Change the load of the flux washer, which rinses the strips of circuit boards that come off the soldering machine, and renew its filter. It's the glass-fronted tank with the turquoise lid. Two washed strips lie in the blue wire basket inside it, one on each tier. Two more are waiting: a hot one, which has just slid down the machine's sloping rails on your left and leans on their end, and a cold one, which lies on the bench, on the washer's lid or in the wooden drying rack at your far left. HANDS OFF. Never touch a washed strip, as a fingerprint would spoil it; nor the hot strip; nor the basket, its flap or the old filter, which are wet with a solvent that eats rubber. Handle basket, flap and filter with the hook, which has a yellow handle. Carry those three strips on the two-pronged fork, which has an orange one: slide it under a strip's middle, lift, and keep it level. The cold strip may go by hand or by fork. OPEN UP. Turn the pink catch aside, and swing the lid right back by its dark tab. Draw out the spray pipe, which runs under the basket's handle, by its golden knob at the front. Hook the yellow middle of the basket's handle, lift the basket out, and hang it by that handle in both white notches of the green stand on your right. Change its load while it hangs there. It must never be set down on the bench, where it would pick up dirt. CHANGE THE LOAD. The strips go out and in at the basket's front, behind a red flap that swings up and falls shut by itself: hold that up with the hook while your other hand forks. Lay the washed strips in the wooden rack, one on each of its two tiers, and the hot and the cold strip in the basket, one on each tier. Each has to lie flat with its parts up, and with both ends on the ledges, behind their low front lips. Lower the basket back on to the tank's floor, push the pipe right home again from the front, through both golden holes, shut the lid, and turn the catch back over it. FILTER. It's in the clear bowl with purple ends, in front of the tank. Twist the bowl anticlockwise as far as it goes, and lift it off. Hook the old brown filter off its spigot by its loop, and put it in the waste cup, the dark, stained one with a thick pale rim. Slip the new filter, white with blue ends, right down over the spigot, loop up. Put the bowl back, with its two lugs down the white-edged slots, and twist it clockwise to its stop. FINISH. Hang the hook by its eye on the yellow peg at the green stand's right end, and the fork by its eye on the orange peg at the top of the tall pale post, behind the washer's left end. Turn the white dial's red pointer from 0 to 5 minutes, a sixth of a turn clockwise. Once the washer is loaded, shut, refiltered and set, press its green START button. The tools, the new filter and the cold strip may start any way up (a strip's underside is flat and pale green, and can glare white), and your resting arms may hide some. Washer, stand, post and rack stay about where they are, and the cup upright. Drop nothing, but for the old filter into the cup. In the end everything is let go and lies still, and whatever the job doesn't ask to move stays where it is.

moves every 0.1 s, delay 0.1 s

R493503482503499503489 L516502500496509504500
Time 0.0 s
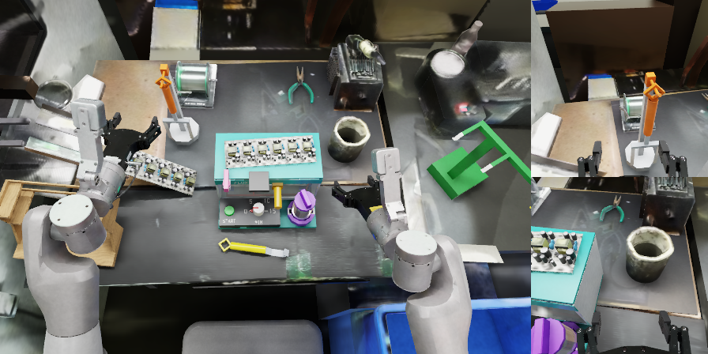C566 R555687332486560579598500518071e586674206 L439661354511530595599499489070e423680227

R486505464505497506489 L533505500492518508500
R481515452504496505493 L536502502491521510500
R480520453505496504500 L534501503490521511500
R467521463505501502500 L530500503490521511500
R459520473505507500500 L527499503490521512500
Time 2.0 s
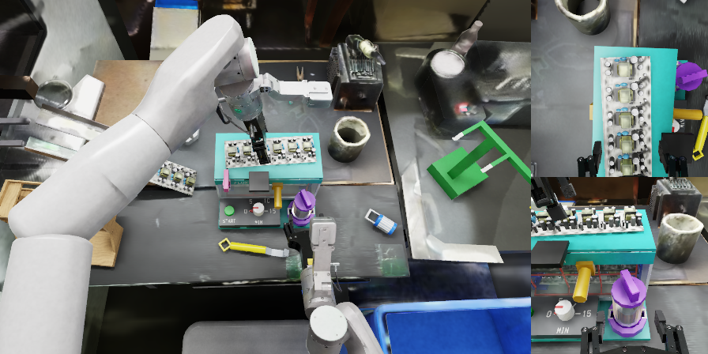C566 R529694313497542591600500503061e572674186 L504674347524597502508500400070e442610283

L499499502
hold
hold
hold
hold
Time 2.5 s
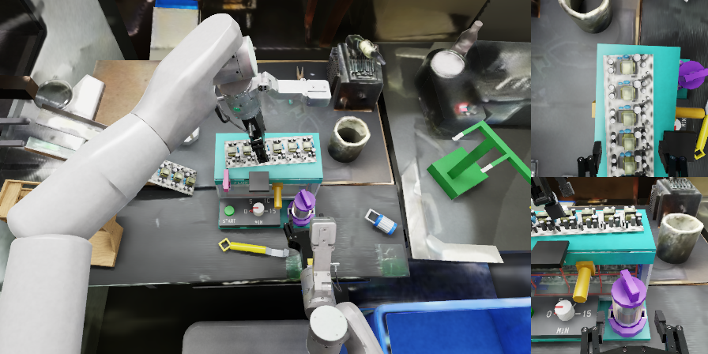C566 R529694313497542591600500503061e572674186 L504674348524597502509500400070e442610283

hold
L499503500
L499506501
L498507500
L499508500
L500509500e502495500
L500508500e502493500
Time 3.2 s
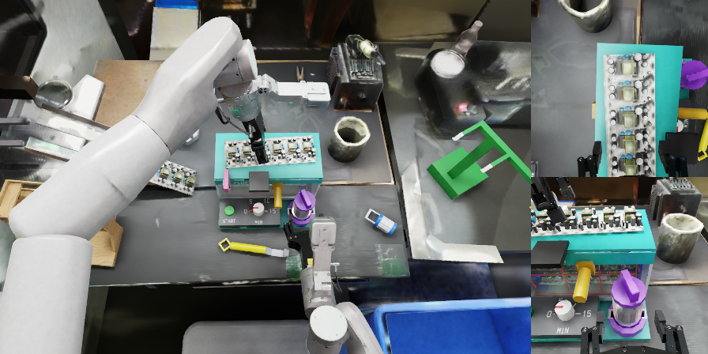C566 R529694313497542591600500503061e572674186 L504676348525597502509500400070e442611283

L497506502
L500506501
L502507500
L501506499499499500460
L500503499499499500460e501497500
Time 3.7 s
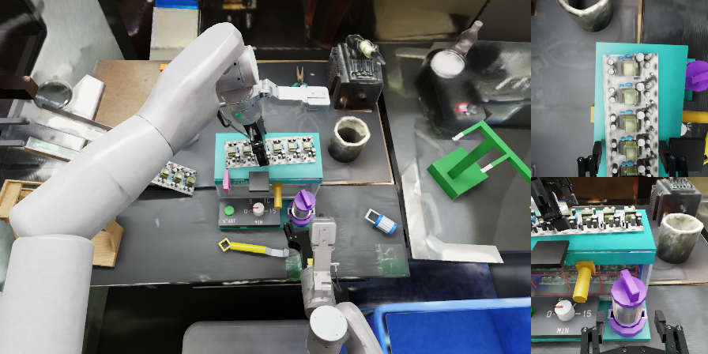C566 R529694313497542591600500503061e572674186 L504679348524597503509501400059e443609283

L500502499500499500460e500496500
L499501500500500501460
L499501500500500500460
L499501500500500500460
hold
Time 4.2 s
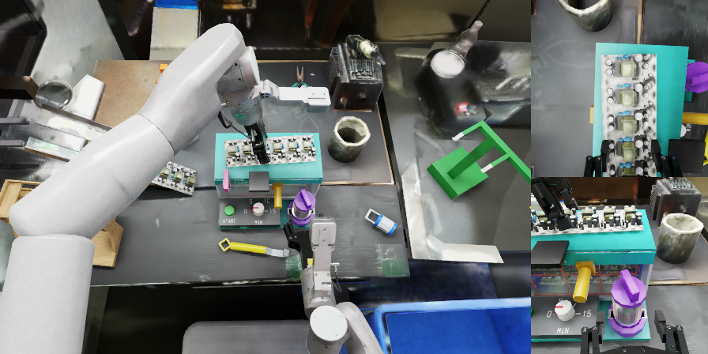C566 R529694313497542591600500503061e571674187 L504679348524597503509500400052e443608283

hold
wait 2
R500505510500505500500 L497490499
R499510519500510500500 L495478499
R497510519500508501500 L483476498501502500490
R497506515500505501500e492507519 L472481496502503500490
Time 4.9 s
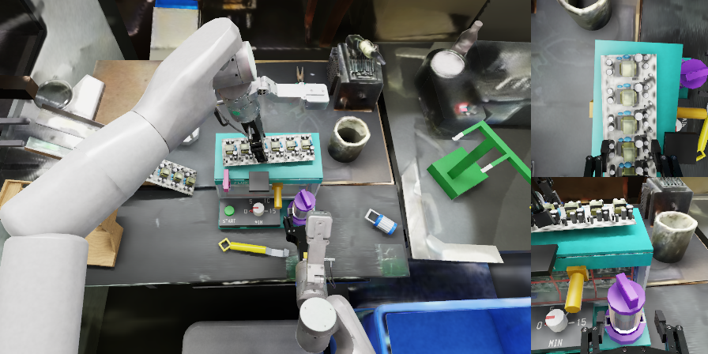C566 R529697317505542591600500495061e567676190 L502675347524597502509500400052e441606282

R501505512500505500500e499506519 L464487494501503500490
R499502509 L476490496e477483494
R500503508500502500500 L477493495501502499490e478482493
R500504508500503500500 L469494493
R501505509500504500500e501504515 L461494493501501501490
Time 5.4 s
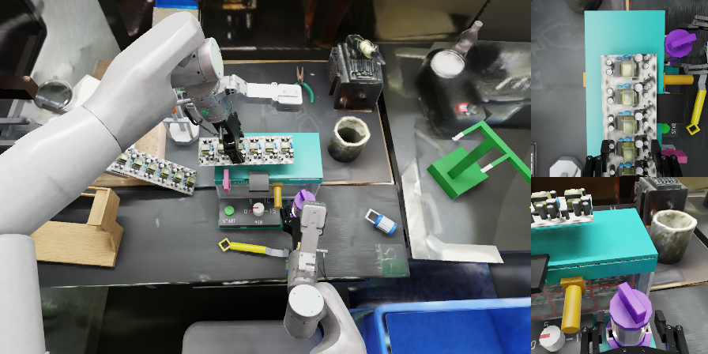C566 R529699322511542590599500488061e564678196 L489671343525597502505500400052e427600280

R501503507e507503515 L476494495
R500500504500500499475 L477496493501502500490
R501500501500500499475 L471498489
R500501500500500500483 L463498490e469487483
R500501500500500500491e509500506 L476497493e482485487
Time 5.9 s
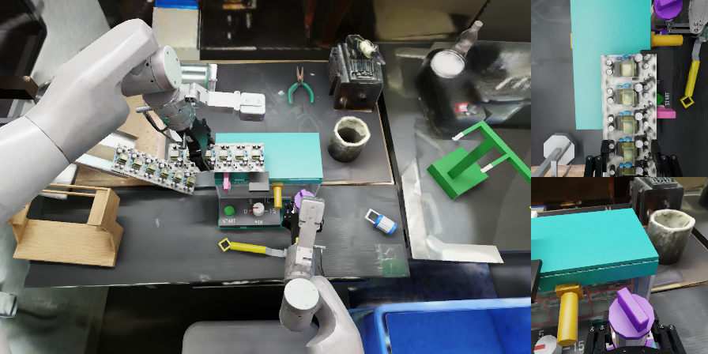C566 R529700324513542590599500485046e566679200 L474671338524597501503501400052e413597274

R500501500500495500490e521498506 L475497494
R499500501500489499490 L471499491502501500490
R500501500500488500490 L464500490
R500501499500492500490 L477499492
R500501499500492500490 L477499493
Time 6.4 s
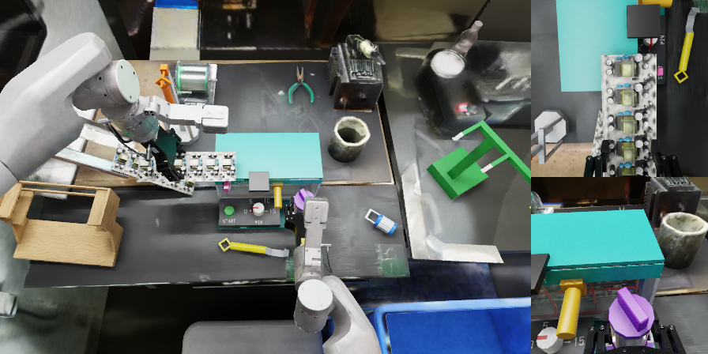C566 R529700325501542591600500499046e576677202 L458672333524597503503502400052e401594266

R500501499500489500490 L472500491501502500490e483491483
R500501499499487500490 L464501490e480491480
R500501499499492500490 L475499494
R500501499500492500490 L475500495501501500490
R500501500500489500490 L471502492
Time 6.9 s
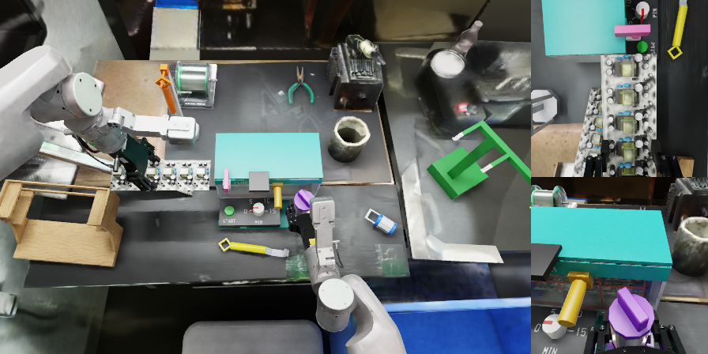C566 R529700325487542590599500514046e585674202 L446673329524597503501502400052e394593259

R500501499500488500490 L464503491
R500501499500492500490 L477501493501500499490
R500501499499492500490 L477501494501501499490e490496486
R500501500499489500490 L471502493e489497484
R500501499500487500490 L463503493501501500490
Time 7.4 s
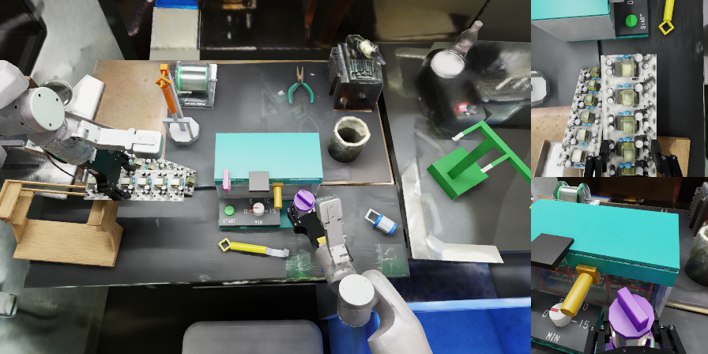C566 R528700325471542586595500532046e595670204 L433676324525597503499503400052e388594252

R500501499500492500490 L476501496
R500501499499492500490 L476500496
R499501500499489500490 L471500495502502500490
R500501500500488500490 L463502494
R500501499500492500490 L476500496
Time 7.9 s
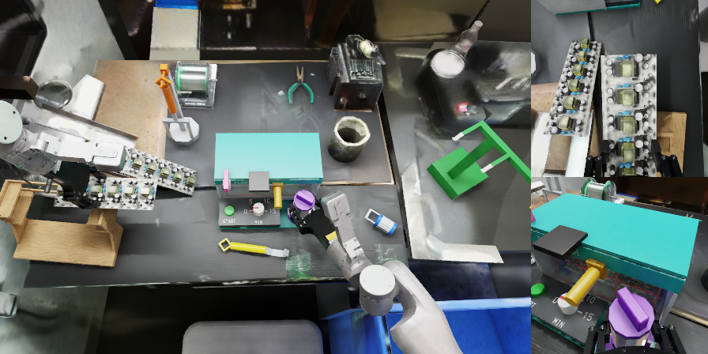C566 R528700324456542579587500549046e603665208 L417678320525597503497504400052e382595244

R500501499499492500490 L475499497501501500490
R499501499499489500490 L470499496
R500501500500488500490 L464500495501501500490
R500501500500492500490 L475499497
R500501499499494500490 L480499498
